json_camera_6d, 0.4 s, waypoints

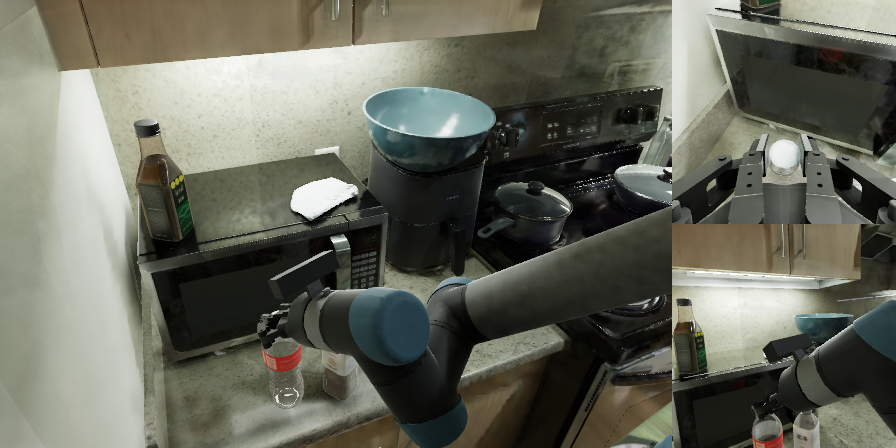R -90 144 687, -52 14 84, 76 -36 54, 26. Camera 748, 0 -84 -55
{"arm": {"position": [-0.090, 0.144, 0.687], "rotation": [-0.383, -0.920, -0.082, 0.761, -0.365, 0.537], "gripper": 0.026}}

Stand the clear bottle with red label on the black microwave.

{"arm": {"position": [-0.116, -0.031, 0.575], "rotation": [-0.348, -0.935, -0.066, 0.799, -0.332, 0.501], "gripper": 0.000}}
